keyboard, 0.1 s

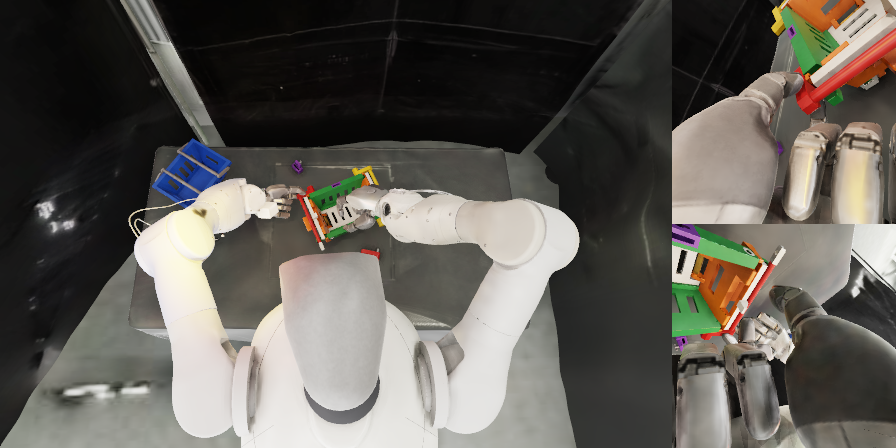R 20 1028 358, -41 89 -19, 28 -8 -96, 29, tips -49 -74 198, -45 -111 198, -25 -77 96, -5 -80 91, 13 -87 82. L -103 1119 473, 97 17 15, -16 98 -7, 15, tips -42 83 193, -42 107 193, -25 77 98, -4 79 93, 14 85 83. Camera 1210, 0 95 32, 100 0 0

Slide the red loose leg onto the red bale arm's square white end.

R> d8 f11 s6 i3 q5 l2 z3 L> x15
